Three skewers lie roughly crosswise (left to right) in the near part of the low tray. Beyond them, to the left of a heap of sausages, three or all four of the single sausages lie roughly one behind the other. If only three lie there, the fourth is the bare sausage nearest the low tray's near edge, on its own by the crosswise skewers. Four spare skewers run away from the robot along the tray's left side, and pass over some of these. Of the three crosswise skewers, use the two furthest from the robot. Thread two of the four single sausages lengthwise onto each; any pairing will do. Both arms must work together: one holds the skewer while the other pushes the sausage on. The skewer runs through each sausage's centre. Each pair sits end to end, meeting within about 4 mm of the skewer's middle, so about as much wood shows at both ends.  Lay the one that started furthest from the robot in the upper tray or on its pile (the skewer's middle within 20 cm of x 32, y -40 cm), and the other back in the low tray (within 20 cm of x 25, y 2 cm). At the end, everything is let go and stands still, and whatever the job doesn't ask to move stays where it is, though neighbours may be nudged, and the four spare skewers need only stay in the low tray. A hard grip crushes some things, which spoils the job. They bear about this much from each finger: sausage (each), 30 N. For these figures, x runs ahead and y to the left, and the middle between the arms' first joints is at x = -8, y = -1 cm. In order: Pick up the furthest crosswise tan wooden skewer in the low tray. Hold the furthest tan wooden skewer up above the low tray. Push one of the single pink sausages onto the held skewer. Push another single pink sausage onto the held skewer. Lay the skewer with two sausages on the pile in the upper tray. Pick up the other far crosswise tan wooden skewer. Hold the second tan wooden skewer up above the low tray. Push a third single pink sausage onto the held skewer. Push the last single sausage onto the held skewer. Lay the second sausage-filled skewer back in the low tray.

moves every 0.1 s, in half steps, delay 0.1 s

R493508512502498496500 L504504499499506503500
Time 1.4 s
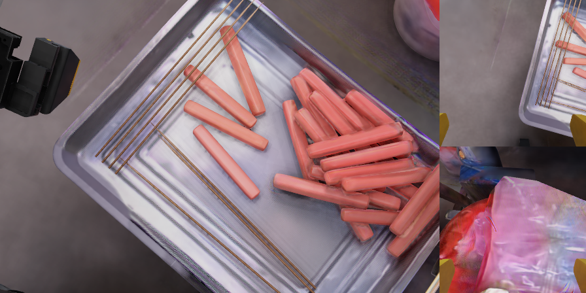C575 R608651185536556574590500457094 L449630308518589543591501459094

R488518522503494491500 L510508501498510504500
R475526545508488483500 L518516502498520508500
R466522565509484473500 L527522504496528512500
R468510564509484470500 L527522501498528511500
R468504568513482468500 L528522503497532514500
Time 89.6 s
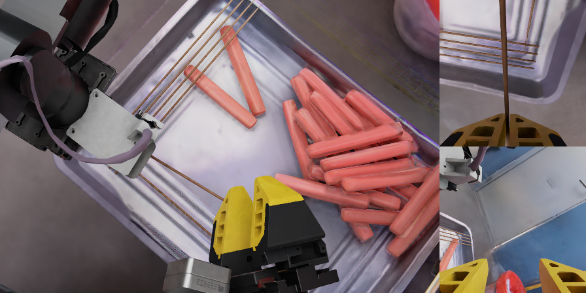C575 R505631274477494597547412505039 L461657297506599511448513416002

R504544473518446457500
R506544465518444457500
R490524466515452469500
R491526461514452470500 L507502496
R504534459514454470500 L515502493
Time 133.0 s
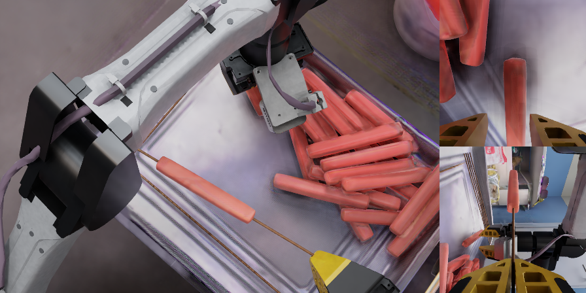C575 R522656260432500573501400501001 L510682318500600496409498459031

L494512502
L496510501
L497506499
L497502499
L496500501
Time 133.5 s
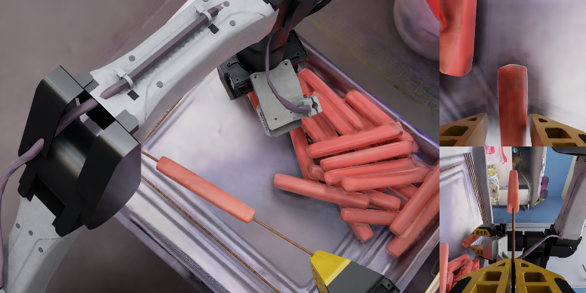C575 R522656260432500573501400501001 L509687318499600495409497458031

L497500499
hold
L496498501
L497498499
hold
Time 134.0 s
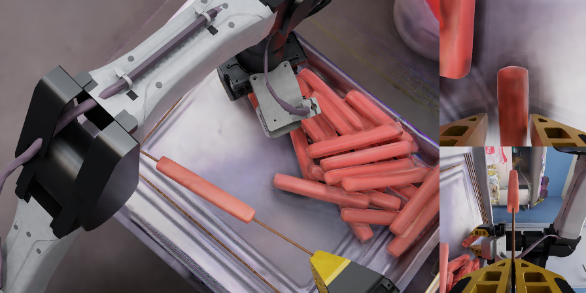C575 R522656260432500573501400501001 L509688318500600496409498458031

L496498501502498499495
L497498499502498499495
L494498499501498502494
L492498498501498502494
L492498498501498502494
L492498498501500502494
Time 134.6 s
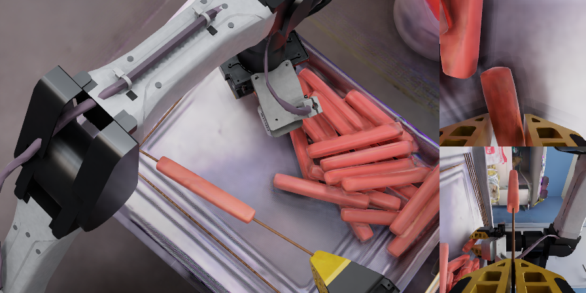C575 R522656260432500573501400501001 L510688319501600496409500458022

L492498498501498504494
L492498498501498504494
L493498500502500503494
L496498501501500502495
L496498501501500502507
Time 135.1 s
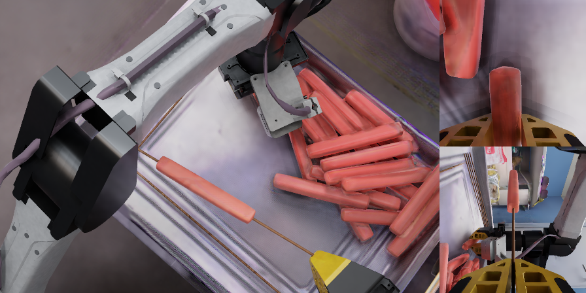C575 R522656260432500573501400501001 L509688318501600496409500458017

L496498501
L496498501
L496498501
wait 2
L499498496500502500500
L501498490497504499500
L504498481494506499500
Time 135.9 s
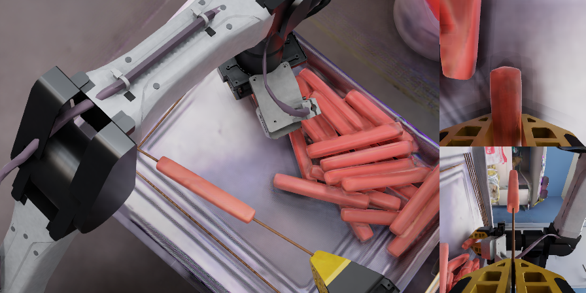C575 R522656260432500573501400501001 L509688318501600496409499458017

L506498472492508495500
L508498464491510497500
L513496461490512495500
L519496459490510492500
L523496451490510492500
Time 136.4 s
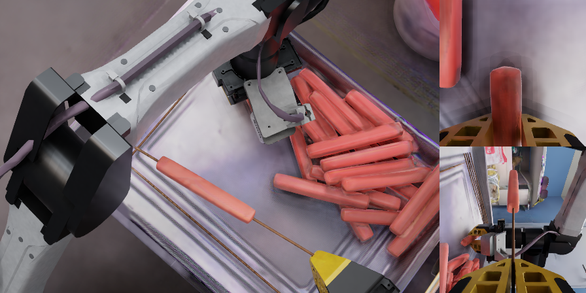C575 R522656260432500573501400501001 L507688316500600494409497459017

L529496453490508492500
L532496458491508489500
L532496465491506489500
L531496468492506491500
L531488470494506487500
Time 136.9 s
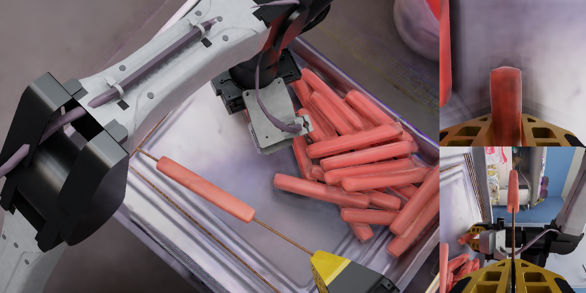C575 R522656260432500573501400501001 L507688312499600492408496461017

L531478470496504486500
L531460470497504481500
L533440474503502475500
L532432479504502473500
L533428485507500474500
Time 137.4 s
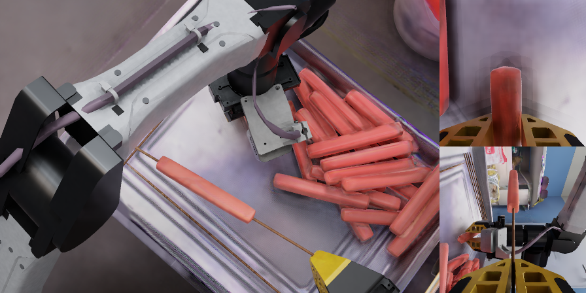C575 R522656260432500573501400501001 L507686309501600491408498462017

L533446488505502478500
L531462489502502482500
L530472490502502484500
L528472491502502484500
L528472491502502484500
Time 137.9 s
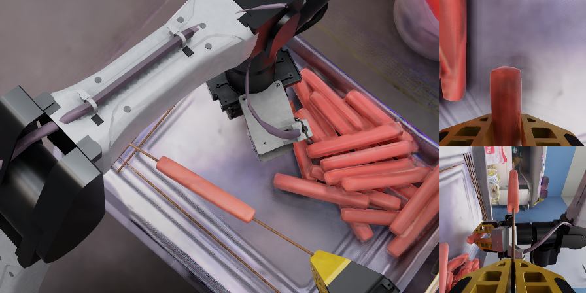C575 R522656260432500573501400501001 L507682309506600492408502462017

L528470491502502484500
L523472492501502487500
L517480494502500492500
L512488500
L508492505
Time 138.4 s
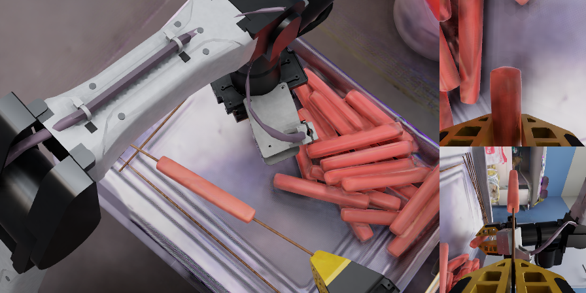C575 R522656260432500573501400501001 L510679307511599492408507462017

L503494505
L503492505
L503494505
L503494505
hold
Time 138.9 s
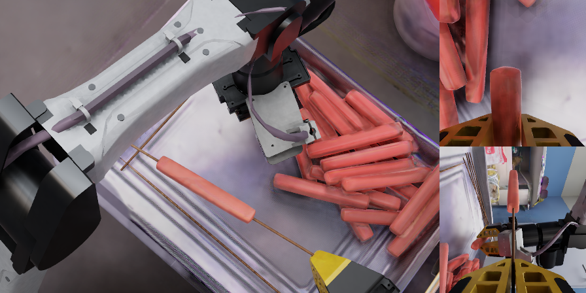C575 R522656260432500573501400501001 L511678308512599493408509462017

hold
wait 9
L497512499498502504500
L497520499495502508500
L497532499492502510500
L496546501490502514500
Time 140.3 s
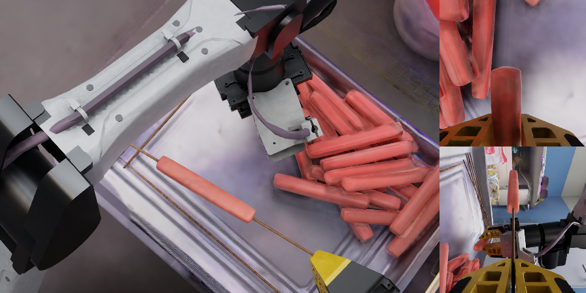C575 R522656260432500573501400501001 L512677308513599494408510462017

L493558497488504518500
L493552497489504517500
L494544499493504512500
L496540498495504510500
L496542498495504510500
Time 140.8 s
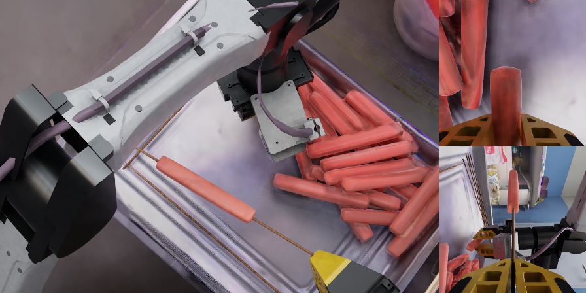C575 R522656260432500573501400501001 L511681308508599490408504462017

L496546498495504510500
L494546499495502510500
L493544497495502510500
L492542495494502509500
L492540495494504509500
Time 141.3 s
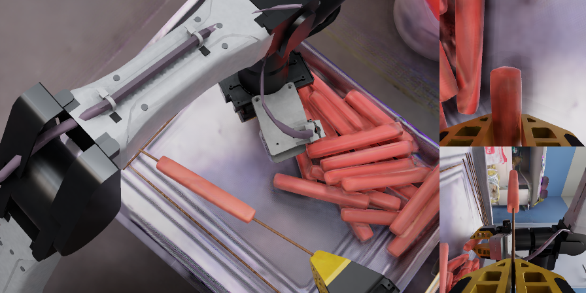C575 R522656260432500573501400501001 L511683308507599490408502462017

L491540494492504510500
L491540494492502510500
L491538494494502509500
L492536495494502509500
L491530494494502509500
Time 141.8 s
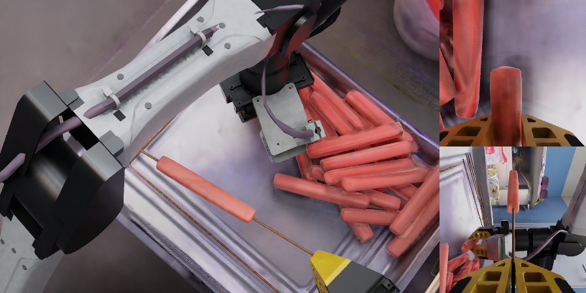C575 R522656260432500573501400501001 L511684308506599489408501462017

L491524494495502508500
L495514496
L495508496
L495506496
L495506496
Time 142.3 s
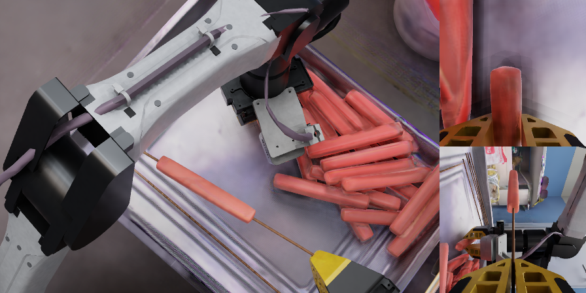C575 R522656260432500573501400501001 L511687308503599488407498463017

L498504497
L498502497
hold
hold
hold
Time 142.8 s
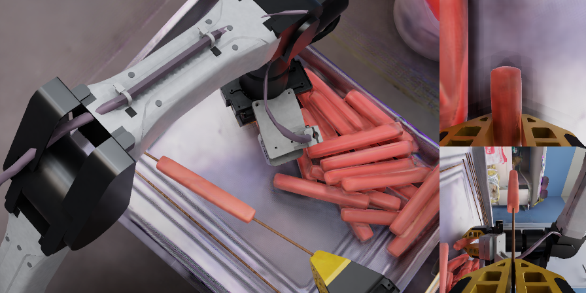C575 R522656260432500573501400501001 L511688308503599488407498464017

hold
L501500494
L503500491
L506500484
L510500475
L511500466
L514500460
L517500460
L517500463
L513498472
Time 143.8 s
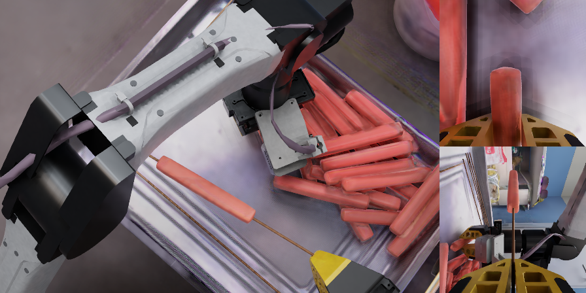C575 R522656260432500573501400501001 L511688305502599488408497462017

L514496477
L513488480498504494500
L513478480500504493500
L514460477502504489500
L515440479505504485500
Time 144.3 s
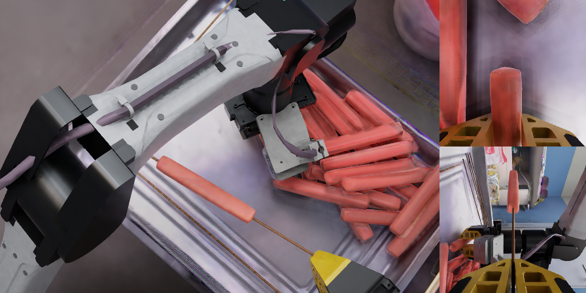C575 R522656260432500573501400501001 L512688304501599488408497462017

L513432484506502484500
L513426494508500483500
L511434498509500485500
L513444501507500486500
L513448501508500487500
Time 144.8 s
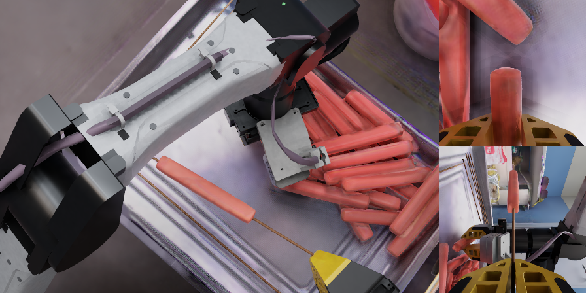C575 R522656260432500573501400501001 L512685301503599487407498463017

L514450503508500487500
L515450505510500486500
L515450505510502486500
L514454503508502487500
L512466504505500490500
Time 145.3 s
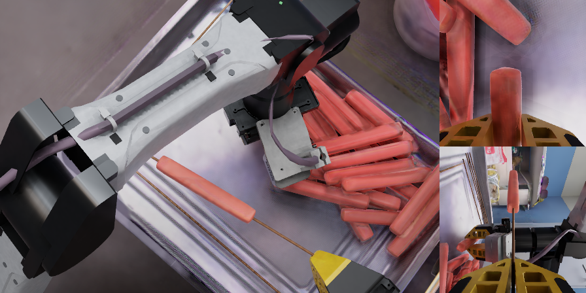C575 R522656260432500573501400501001 L512682301505599489407501463017

L508484502503500493500
L503498501
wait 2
L500490500
L498478501
L494456502
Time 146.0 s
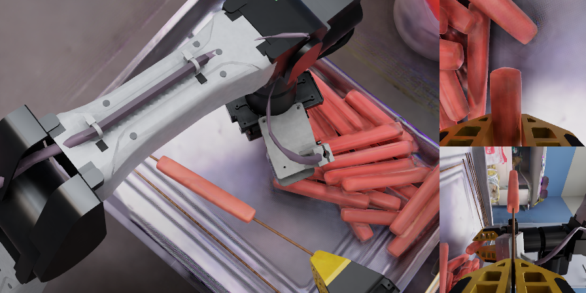C575 R522656260432500573501400501001 L513678301509599491407505463017

L491442504502498499500
L464448511502490499500
L441458519503480498500
L444474520502480499500
L427492519500476500500
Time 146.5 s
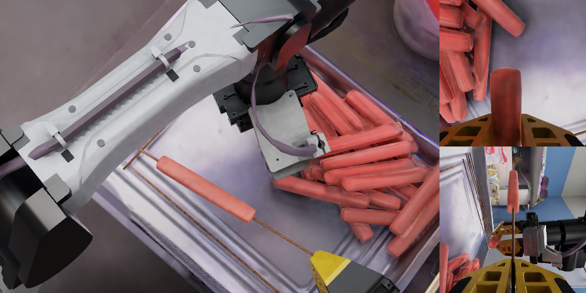C575 R522656260432500573501400501001 L508665302513599494410509458017

L418508517498472504500
L408512519496468505500
L430510517497474502500
L430508517498474501500
L423510517497472502500
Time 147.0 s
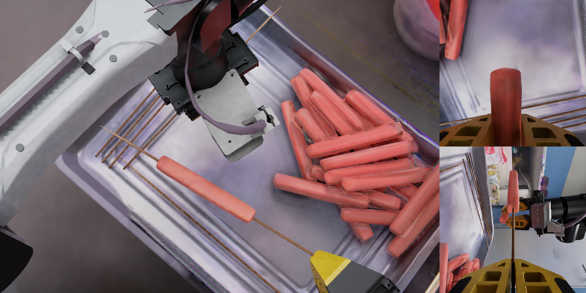C575 R522656260432500573501400501001 L494663305514599497418510444017

L408508519497468502500
L432510516497476502500
L432510513498476501500
L426512515497474502500
L408512517497468502500
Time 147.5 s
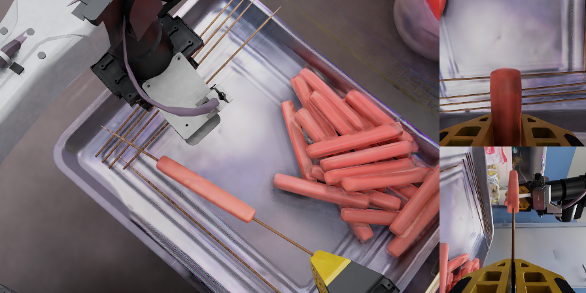C575 R522656260432500573501400501001 L481662308516599500428512432017

L430512514497476502500
L431510507496478501500
L423510502496478501500
L410508501496476501500
L435510499496484501500
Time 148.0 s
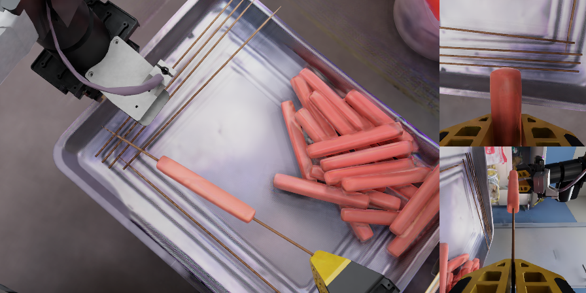C575 R522656260432500573501400501001 L466660311517598505442514420017

L448512486494492502500
L453514476492498503500
L451512472492498503500
L455510475492498503500
L463514479492500503500
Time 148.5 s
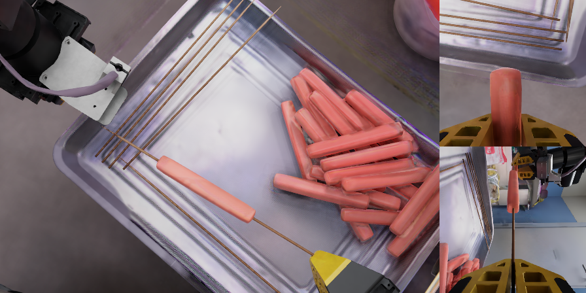C575 R522656260432500573501400501001 L456657310517598508448516416017

L475518483492500503500
L482520480491502501500
L485520477489502502500
L486518475489500502500
L486518475492500503500
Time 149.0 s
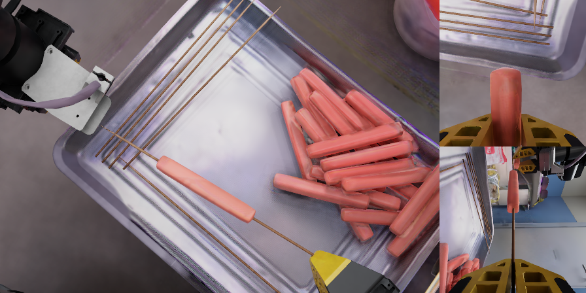C575 R522656260432500573501400501001 L453656307518598508448516416017

L487520480492500503500
L494520483491500504500
L497522485489500502500
L498524487489500502500
L495524489491498504500
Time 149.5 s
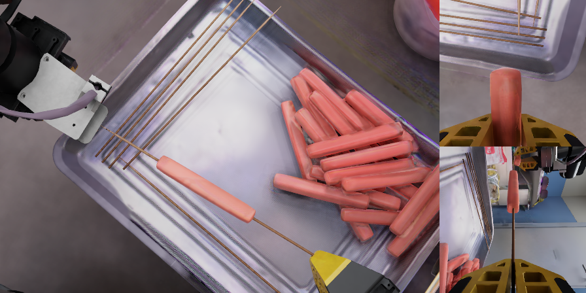C575 R522656260432500573501400501001 L453656305518598508448517416017

L496522491491498504500
L496520491491498504500
L496522491491500504500
L496522491491500504500
L496518493492500503500
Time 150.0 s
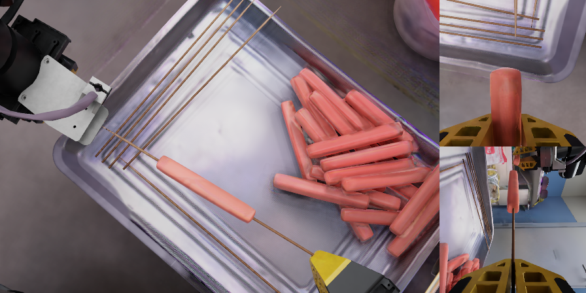C575 R522656260432500573501400501001 L452656304517598507448515416017

L498512497
L497510499
L497508499
L498508501
L498506501
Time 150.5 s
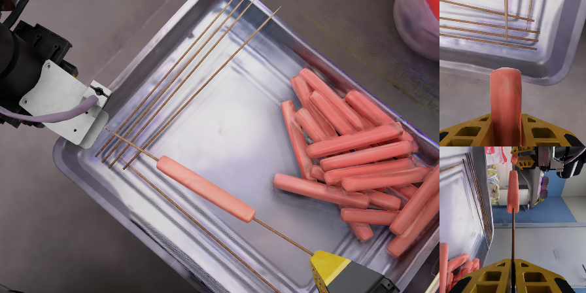C575 R522656260432500573501400501001 L452658303517598505448513416017

L498504501
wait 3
L503500498
L508498495
L512498492
L515498490
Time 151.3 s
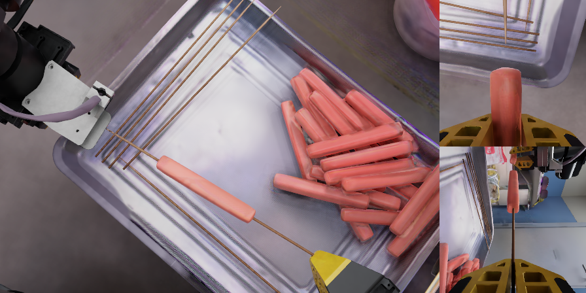C575 R522656260432500573501400501001 L453658303517599504447512416017

L511496491
L511496491
L511494491
L511494491
L512492492
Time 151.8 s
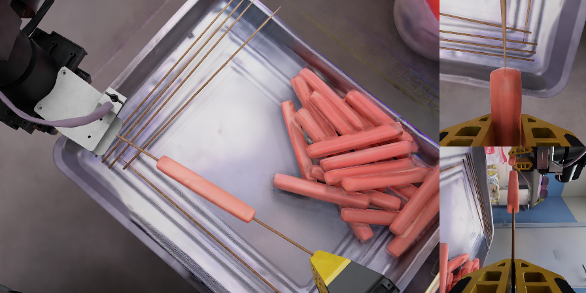C575 R522656260432500573501400501001 L456659301516599502447511416017

L513490491
L512490490
L513490491504500495500
L508490495504498495500
L508490495504500495500
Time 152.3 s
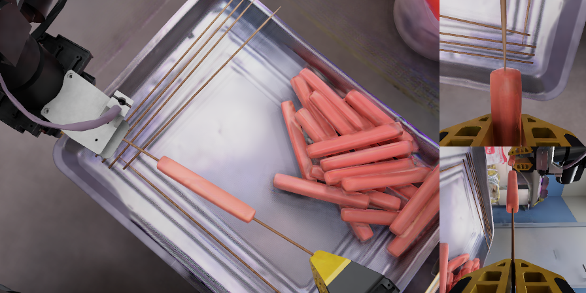C575 R522656260432500573501400501001 L456659301514599502448509415017

L508490495504500495500
L508490495504500495500
L507490496
L505492497
L502494499
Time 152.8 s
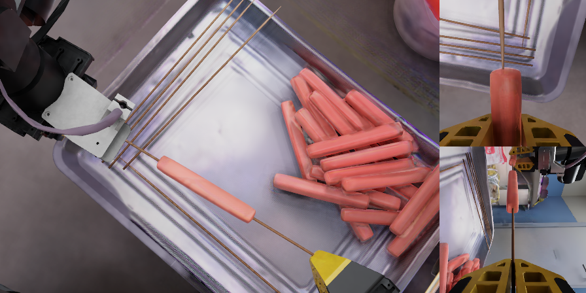C575 R522656260432500573501400501001 L457659300515599503448511415017

hold
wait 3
L504498499
L508500497
L520498490
L527500483
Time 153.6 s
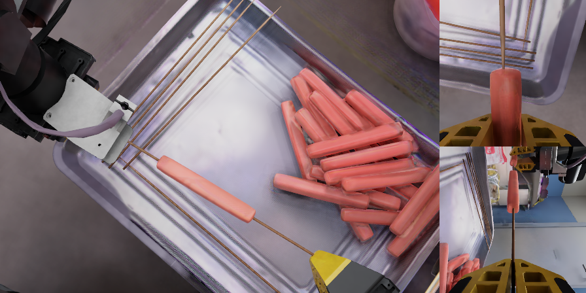C575 R522656260432500573501400501001 L458658299516599503448512415017

L540500474
L548502471
L558502467
L561502465501494502500
L564502463502492503500
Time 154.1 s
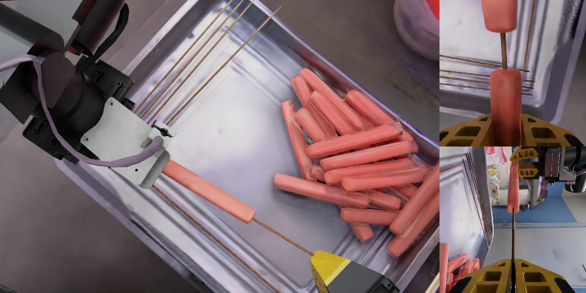C575 R522656260432500573501400501001 L469658293517599503445512417017

L565500460501492502500
L551500469499494498500
L556500466494496494500
L554500470493498493500
L555500474496500493500
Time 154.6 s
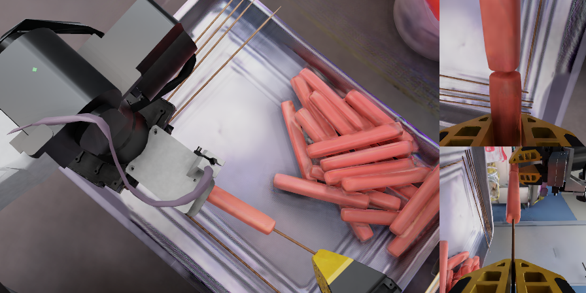C575 R522656260433500574501400501001 L477658287512599507448512416017

L549500480496500493500
L544500483494500494500
L542500487495502496500
L540498488497502495500
L538498489497502495500
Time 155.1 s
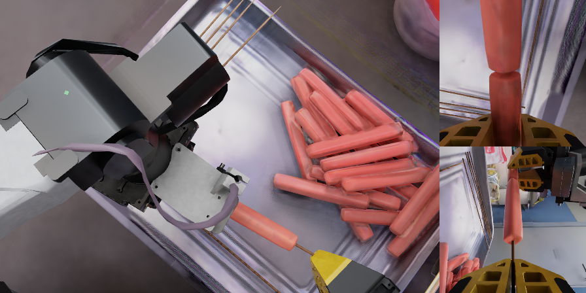C575 R522656260432500573501400501001 L483658283513599506449512415017

L537498490497504495500
L534498494497504495500
L534498494497504495500
L535498492497504495500
L532498494497504495500
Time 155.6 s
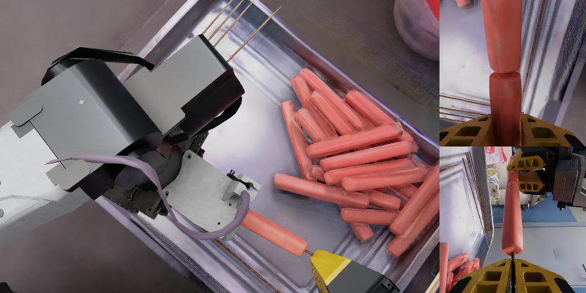C575 R522656260432500573501400501001 L485658281513599506449512415017

L529498498497504495500
L528498499497506495500
L526498500497506495500
L526498500497506495500
L526498500497506495500
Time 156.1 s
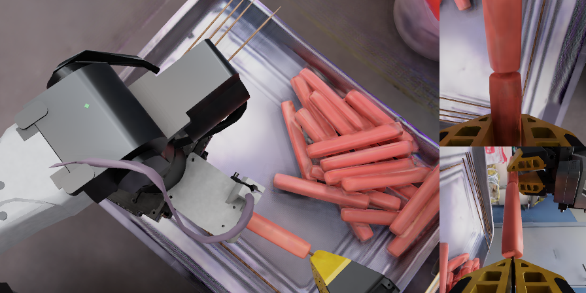C575 R522656260432500573501400501001 L486658281513599506449512415017

L521498499499504496500
L515498497
L512498497
L512498497
L511498495
L506498498
L501498502
R498500497500496500526 L502498503
R498500497500496500526
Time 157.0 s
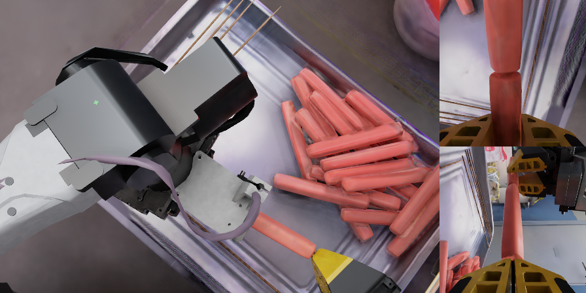C575 R522656260433500574501400501006 L487658281513599506449512415017

R498500497500496500516
hold
hold
hold
hold
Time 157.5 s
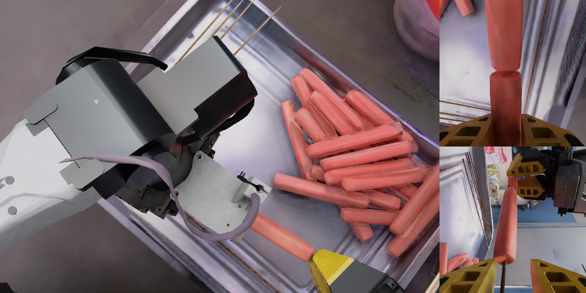C575 R522656260432500573501400500026 L487658281513599506447512416017

hold
R497500495 L498498504
R493498490 L493498507
R485492477 L485506514
R478490466 L476512522
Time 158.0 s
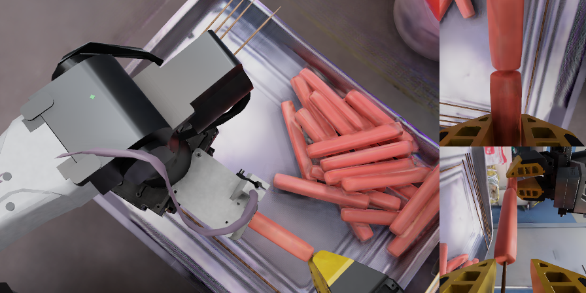C575 R521655259431500573501400501026 L488658282516599504447512416017

R471486455 L480540518501500504500
R467494450 L481570508502502511500
R469496453 L495584492499510517500
R477498460498506501500 L505584482497516521500
R489506479498508501500 L503564486499514520500
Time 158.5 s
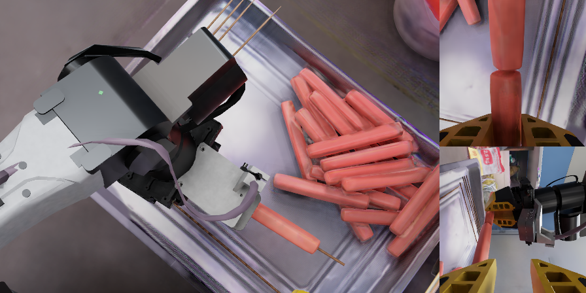C575 R514650249429499570500400499026 L491666283522598502446513417017

R497508492498508501500 L507558486495522522500
R501514497494510502500 L514552489494530523500
R502514499494508502500 L525554491494536523500
R504508502500508500500 L526544495498534518500
R506508506500508500500 L514526500502526513500
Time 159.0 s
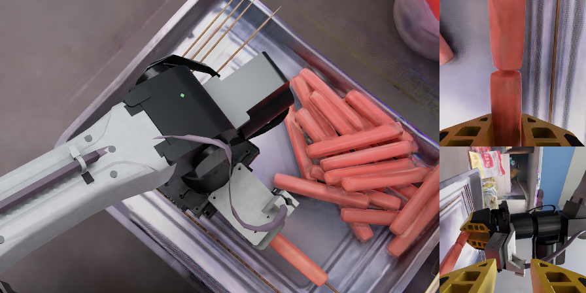C575 R512649245429500570500400500026 L498677280513599490433502426017

R506510506500508500500 L502524503505518511500
R506510506500508500500 L495524508507512510500
R506510506498508501500 L491528508507510510500
R506512506498508501500 L487530506506508513500
R505510504 L483532504506506513500
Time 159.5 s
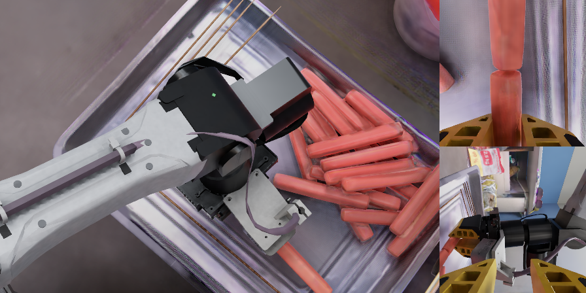C575 R512649245430500572499400499026 L502681279513598487426501432017

R502508503 L478534503505504516500
L474538500505504516500
L470538498504504517500
L470536498504504517500
L470534498504504517500
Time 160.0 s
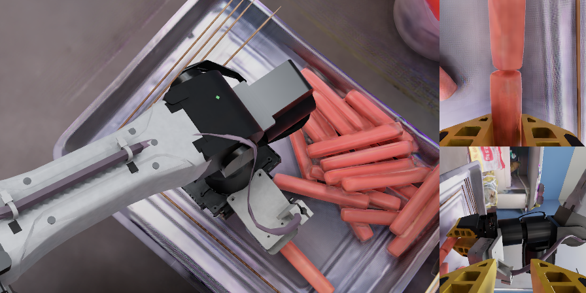C575 R513651246432500573500400499026 L503683280514598487426502433017

L470530498505502518500
L470528498505502518500
L471526500505502518500
L469526501505502518500
L469524501505502518514
